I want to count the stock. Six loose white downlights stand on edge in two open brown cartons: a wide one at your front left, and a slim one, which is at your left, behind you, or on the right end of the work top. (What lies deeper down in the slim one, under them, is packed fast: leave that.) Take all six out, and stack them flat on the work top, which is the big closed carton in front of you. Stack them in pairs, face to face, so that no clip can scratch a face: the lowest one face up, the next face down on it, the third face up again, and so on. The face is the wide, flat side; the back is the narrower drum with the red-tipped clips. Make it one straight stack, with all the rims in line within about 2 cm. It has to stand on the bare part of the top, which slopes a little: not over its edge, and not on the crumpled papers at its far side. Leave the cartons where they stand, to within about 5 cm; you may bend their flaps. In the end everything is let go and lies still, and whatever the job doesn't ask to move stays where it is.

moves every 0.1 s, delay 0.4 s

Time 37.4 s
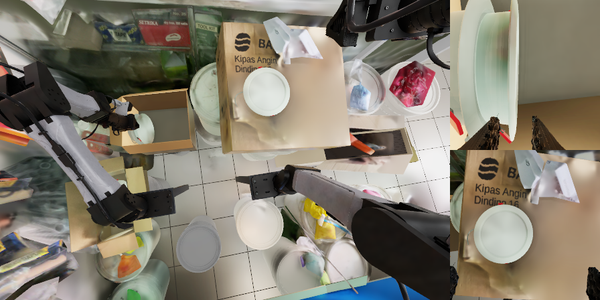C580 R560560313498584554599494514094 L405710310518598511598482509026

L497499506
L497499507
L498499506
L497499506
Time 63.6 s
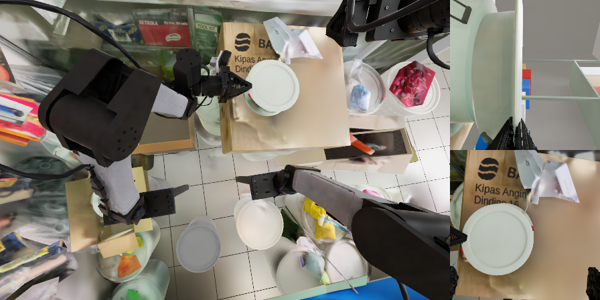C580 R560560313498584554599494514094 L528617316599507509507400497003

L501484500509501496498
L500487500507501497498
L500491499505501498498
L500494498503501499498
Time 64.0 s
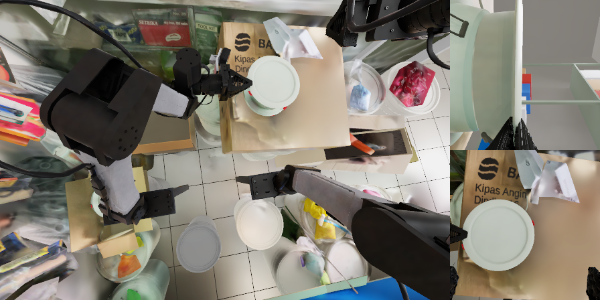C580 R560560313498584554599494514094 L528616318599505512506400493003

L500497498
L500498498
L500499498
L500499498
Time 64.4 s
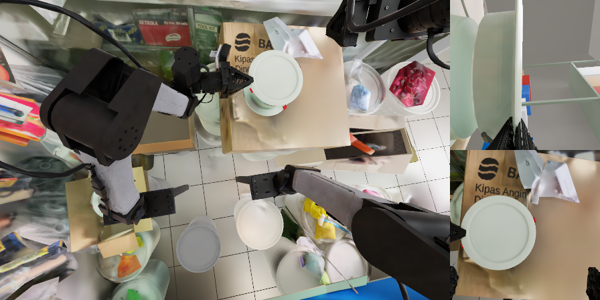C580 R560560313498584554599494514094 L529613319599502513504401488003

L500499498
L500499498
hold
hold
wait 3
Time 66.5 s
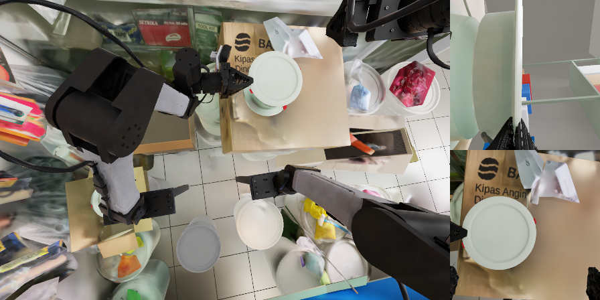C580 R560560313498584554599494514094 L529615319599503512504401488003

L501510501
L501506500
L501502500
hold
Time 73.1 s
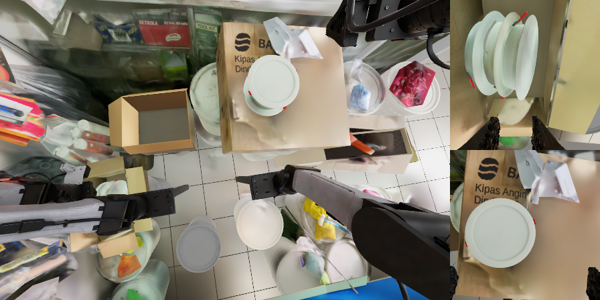C580 R560560313498584554599494514094 L387681225500600495598501520026

L477527506507504503500
L485526509506504501500
L497519510506503499500
L503514511506502499500
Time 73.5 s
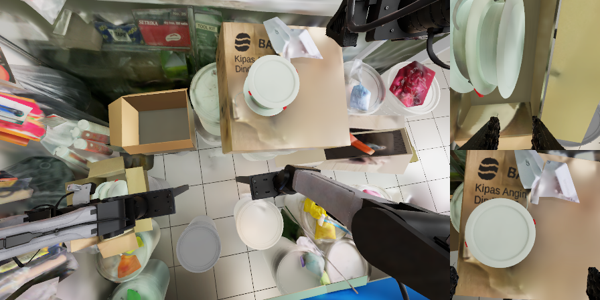C580 R560560313498584554599494514094 L384689218501600504598498522026

L506509511506502500500
L506508511505502500500
L506508510505502500500
L507508510505502499500
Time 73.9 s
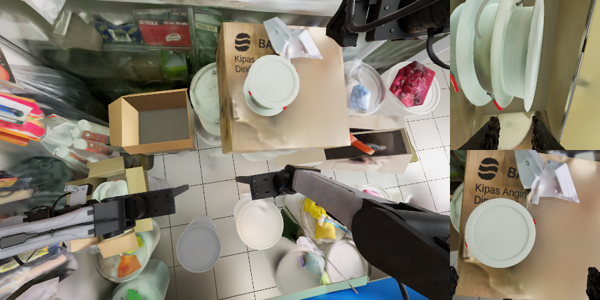C580 R560560313498584554599494514094 L381693218501600504598498521026

L507507509505502499500
L505504507503501499500
L502502504
L502501502
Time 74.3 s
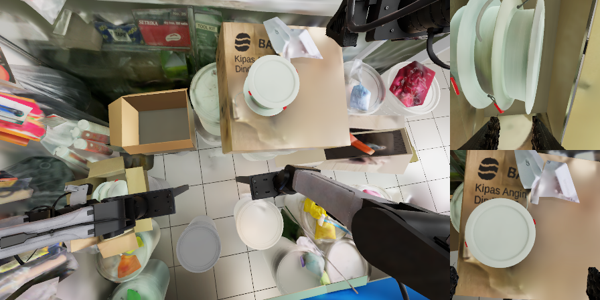C580 R560560313498584554599494514094 L381694219501600507598498520026

L503500500
L503500500
L503500500
hold
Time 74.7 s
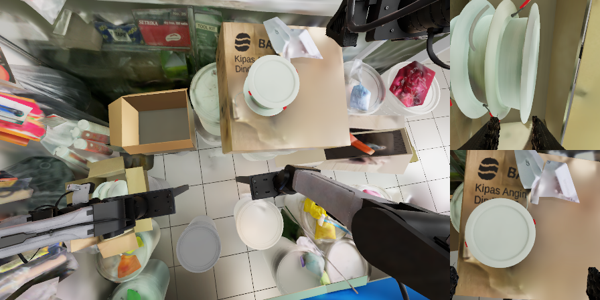C580 R560560313498584554599494514094 L381695220501600509598497519026

hold
L501504500
L502508500500500498500
L502516501500500497500
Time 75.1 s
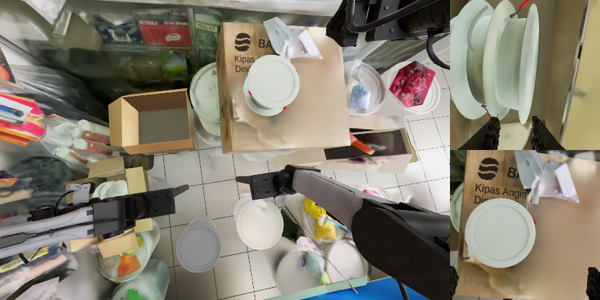C580 R560560313498584554599494514094 L383696220502600509598496519026

L498521501500501497500
L493521501500501498500
L491519501500501499500
L492516501
L493516501500501499500
L494515501
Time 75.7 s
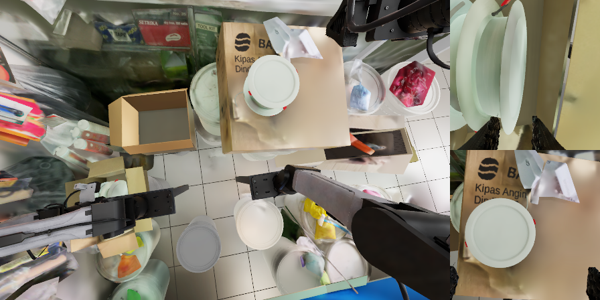C580 R560560313498584554599494514094 L385702221508599510598491519026

L493513501500501500500
L493512501
L493511501
L494511501
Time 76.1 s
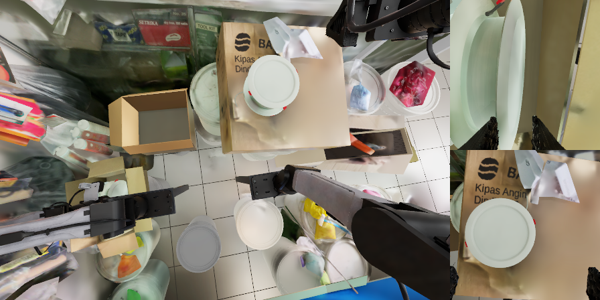C580 R560560313498584554599494514094 L385706221510599511598488518026

L494511501
L494511501
L494511501
L494511501
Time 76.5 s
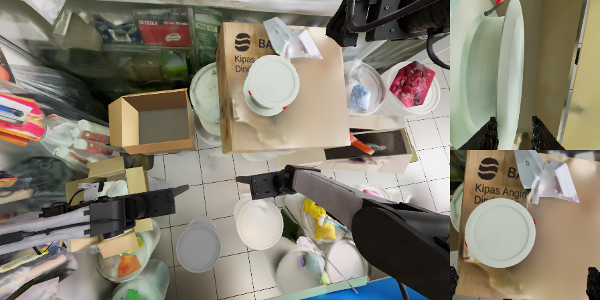C580 R560560313498584554599494514094 L385706221511599511597487518026

L494511501
L494511501
L494511501
L494511501
L494511501
L494511501
L492507501
L491503501499501503500
L491505501499501503500
L490507501499501503500
L490508501499501503500
L491510500
L491511500
L491512501
L492512501
L492512501
L492512501
L492512501
L492512501
L492512501
L492511500
L492511500
L492511501
L492512501
L492511500
L492511500
L492511500
L494504501
L495497502499501503500
L493495502499501504500
L489494501499501505500
L486494500499501505500
L486494500499501505500
L486495500499501505500
L486495500499501504500
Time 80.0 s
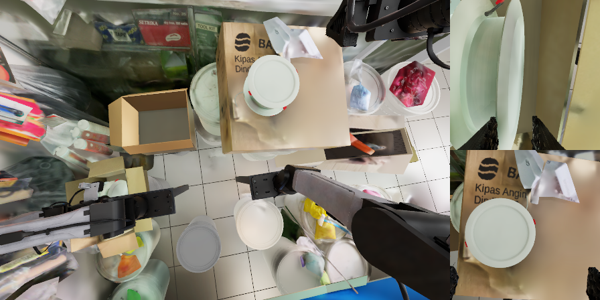C580 R560560313498584554599494514094 L385706221510599511598488518026

L486495500499501504500
L487495500499501504500
L490495500499501503500
L491495498
L493495498
L497497498
L500499499
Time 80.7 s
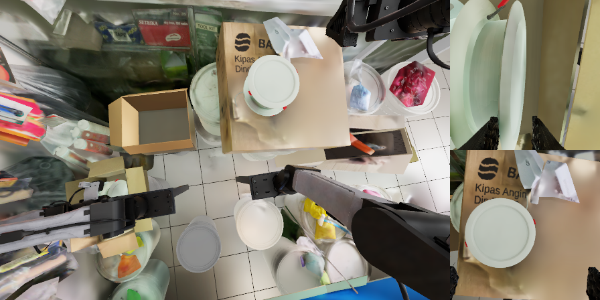C580 R560560313498584554599494514094 L384706222509599510598489517026

hold
hold
hold
hold
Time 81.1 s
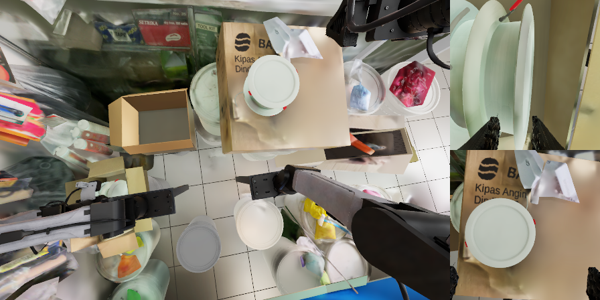C580 R560560313498584554599494514094 L382705222507599510598492517026

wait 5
L500504499
L499507500
L499511500
L499514501500500498500
L502516501
L507516502501501497500
L509513502501501496500
L508511502501501497500
L506509502
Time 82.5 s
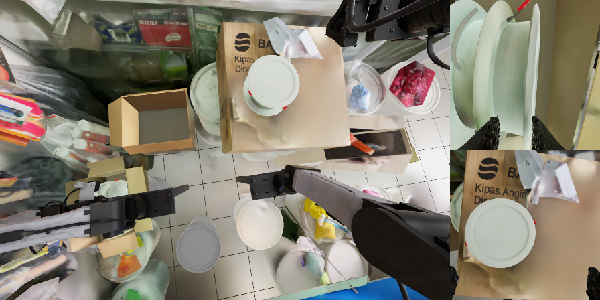C580 R560560313498584554599494514094 L380706221506599510598493517026

L507509502
L507509502
L507509502
L506507502
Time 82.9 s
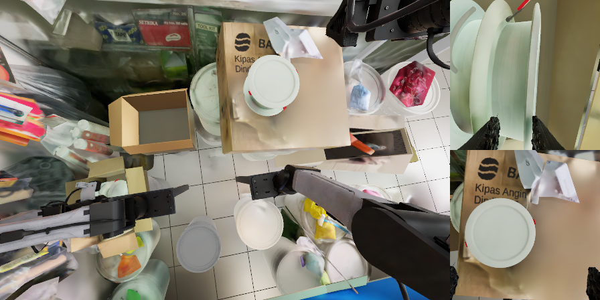C580 R560560313498584554599494514094 L381707221506599510598492517026

L503504502
hold
hold
hold
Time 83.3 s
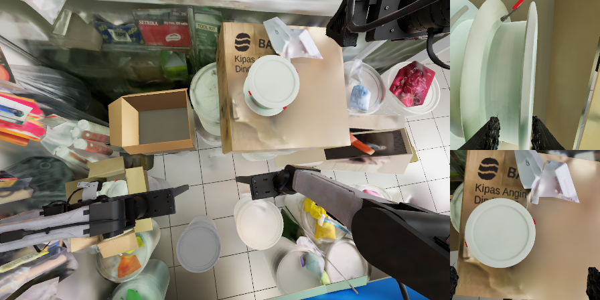C580 R560560313498584554599494514094 L382709222509599510598490517026

hold
hold
hold
hold
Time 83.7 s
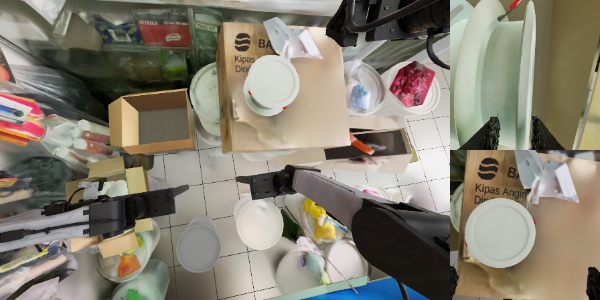C580 R560560313498584554599494514094 L382709222509599510598490516026

L506499501500500500474
L511498502500500500474
L517497503500500500490
L517497503
L516491503
L510487502
L509470501
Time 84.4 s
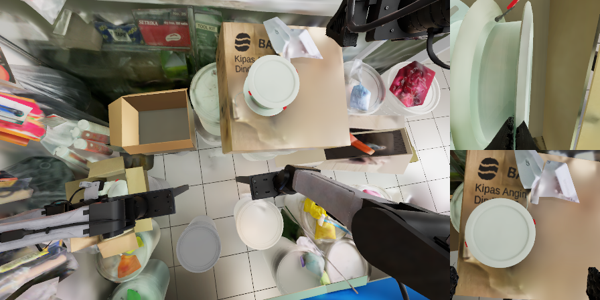C580 R560560313498584554599494514094 L383709222509599510598490516004

L511453501
L508434500499499502498
L507427500
L510426504501500501498
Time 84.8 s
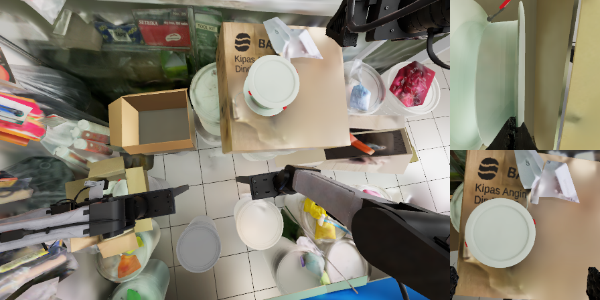C580 R560560313498584554599494514094 L390707223511599510598487516003

L515428509503502499498
L505435526508508502498
L493440541513513506498
L490448564519520509498
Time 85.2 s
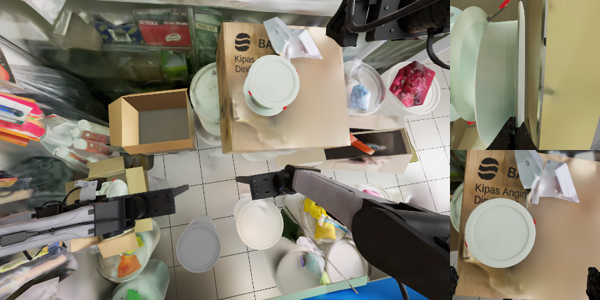C580 R560560313498584554599494514094 L390684223504599509599495515003

L492453578523524511498
L501456588526527512498
L507456591529527513498
L519456589531527513498
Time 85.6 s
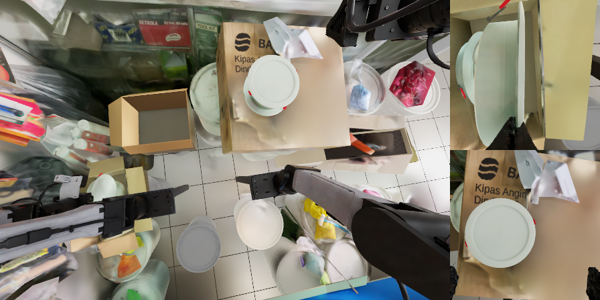C580 R560560313498584554599494514094 L387667236497598519600503498003

L526456588533526513498
L532453585535526513498
L533448585537526514498
L537443582539526514498
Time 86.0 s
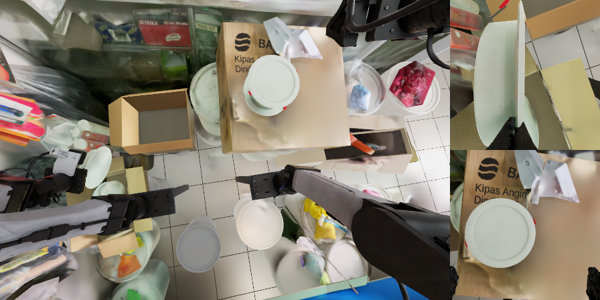C580 R560560313498584554599494514094 L390658259498592539595514472003

L542439579541527514498
L549435572542527513498
L553430567543528512498
L558425560543529510498
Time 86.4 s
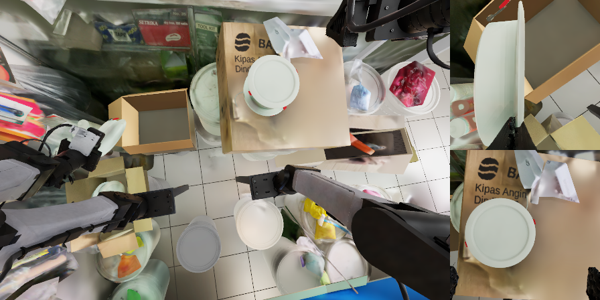C580 R560560313498584554599494514094 L408648284509577564578534447003

L561421555544530510498
L566419546543530508498
L569418539543531507498
L572418532542532506498
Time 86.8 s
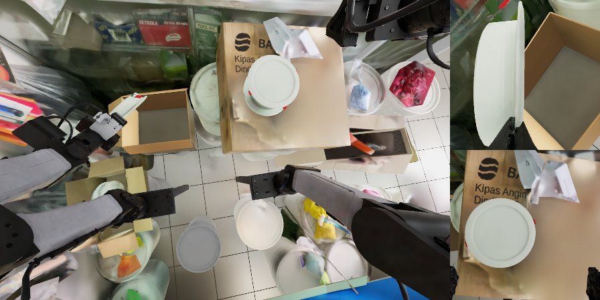C580 R560560313498584554599494514094 L425639299525560576559553439003

L573418527542532505498
L575419524541532505498
L575419523541532504498
L577423520541532504498
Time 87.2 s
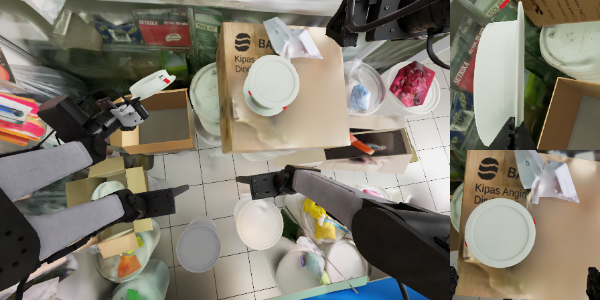C580 R560560313498584554599494514094 L451624311553537577532575442003

L579428516541532504498
L582436511542532505498
L583441507544531505498
L584451503545530504498
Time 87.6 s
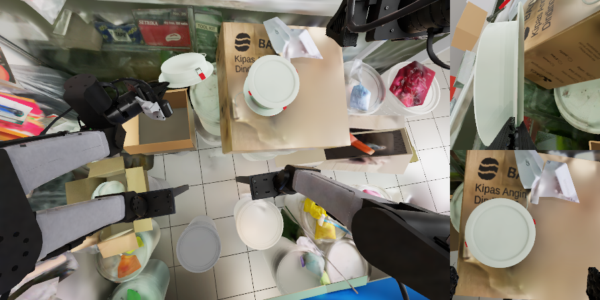C580 R560560313498584554599494514094 L474611316574522563514587453003

L584459501546529503498
L577474499541525501498
L570484498537522499498
L547495500526514498498
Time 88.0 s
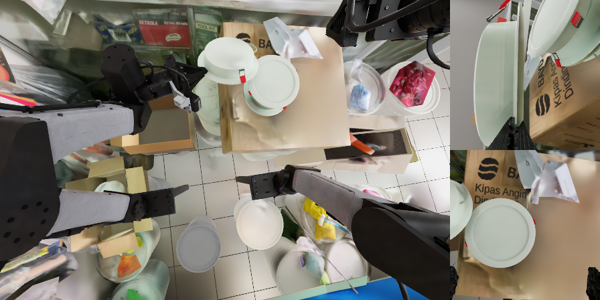C580 R560560313498584554599494514094 L502602319592512538496597478003

L529501503518509498498
L511499506513504497498
L504496508510501496498
L501486508510500495498
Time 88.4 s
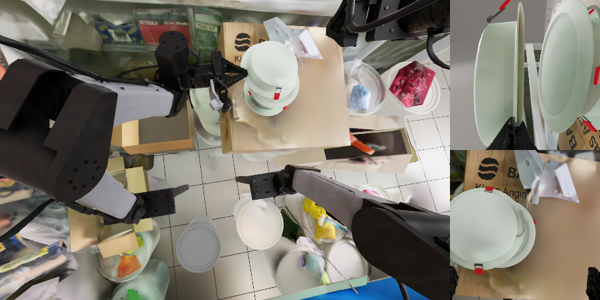C580 R560560313498584554599494514094 L528608317598512513488599503003

L500478508510500494498
L500477508509500495498
L500477508509500495498
L500477507509500495498
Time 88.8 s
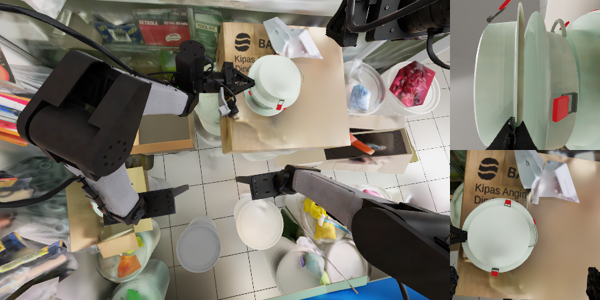C580 R560560313498584554599494514094 L530614316599513511486599505003

L500478507509500495498
L500479506509500495498
L500481505508500495498
L499485503506500496498
L498490502504500497498
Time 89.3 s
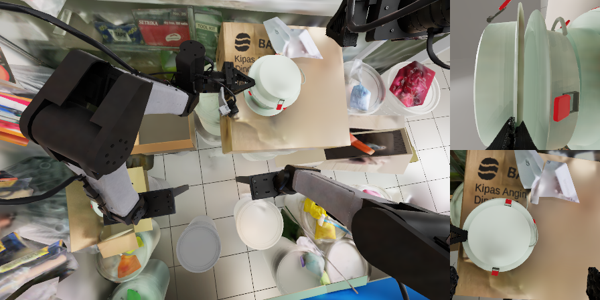C580 R560560313498584554599494514094 L530613317599513511487599506003

L498494502
L498497502
L499499502
hold
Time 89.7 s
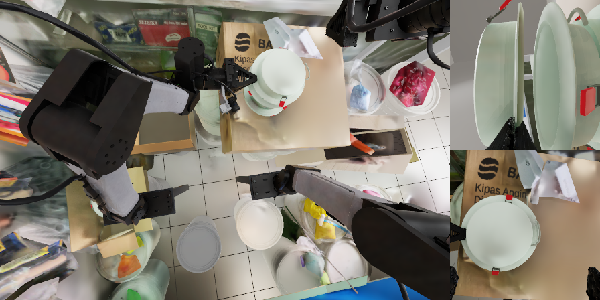C580 R560560313498584554599494514094 L530609318599508510491599513003

hold
hold
L500503501499499501498
L501506500
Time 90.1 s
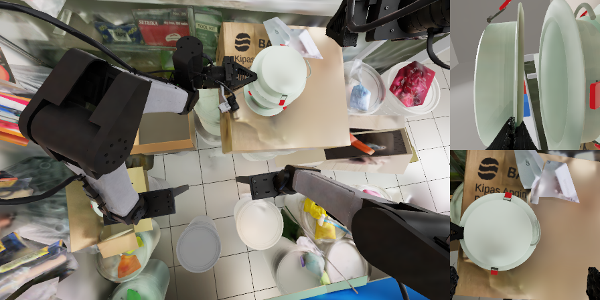C580 R560560313498584554599494514094 L530609318599507511491599514003

L501511501497499502498
L501515501496499502498
L501519502496499503498
L501521502495499503498
L501516502496499502498
L501512501497499502498
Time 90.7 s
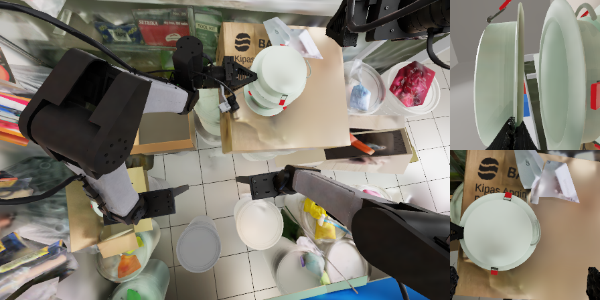C580 R560560313498584554599494514094 L530609318599507511491599513003

L500509501
L500508501
L500508501
L500508501
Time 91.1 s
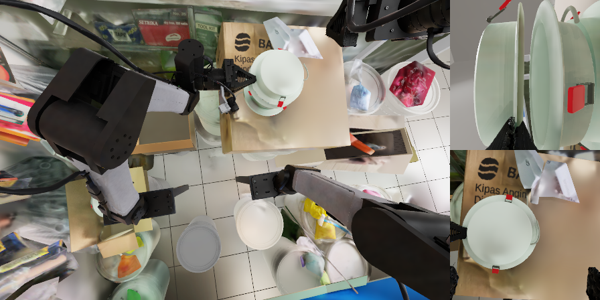C580 R560560313498584554599494514094 L530612318599509510490599510003

L500508501
L500507501
L500505501
L500503501
L500502500
hold
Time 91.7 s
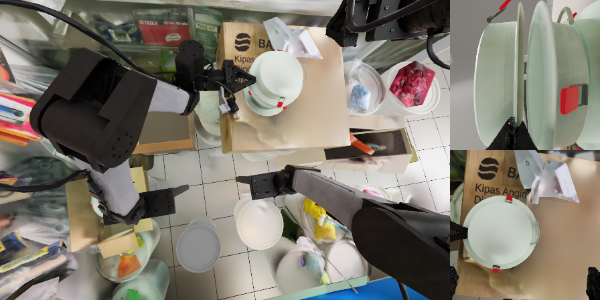C580 R560560313498584554599494514094 L530613318599509510490599510003

hold
hold
hold
hold
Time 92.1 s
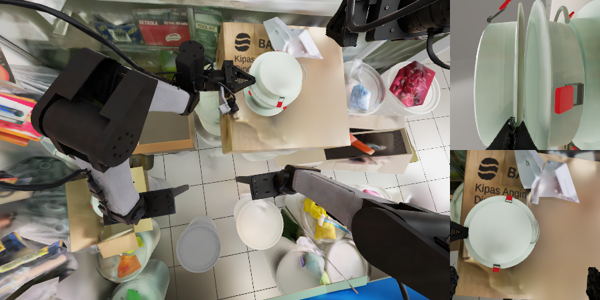C580 R560560313498584554599494514094 L530614319599510511489599509003

hold
hold
L501499499501501500514
L500499499501501500508
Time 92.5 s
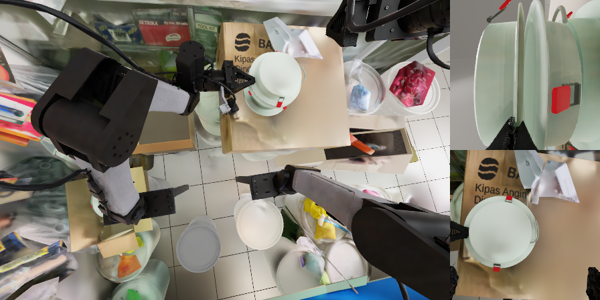C580 R560560313498584554599494514094 L530614319599510511489599508003

L500499499500501500505
hold
L473502493495502501500
L447504487490502501500
L424516484480497503500
